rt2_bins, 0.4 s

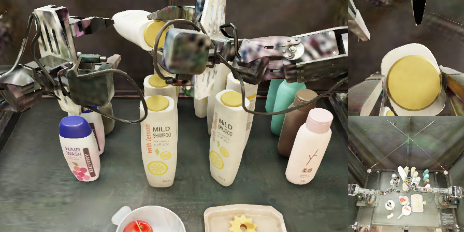R 167 29 330, 55 83 -11, 34 -9 94, 38. L 173 97 315, 78 -61 -11, 18 6 98, 50. Camera -303 -12 577, 75 2 -66, 1 -100 -1

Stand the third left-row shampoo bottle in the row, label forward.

0 129 130 119 131 119 137 255 128 128 128 128 128 128 2
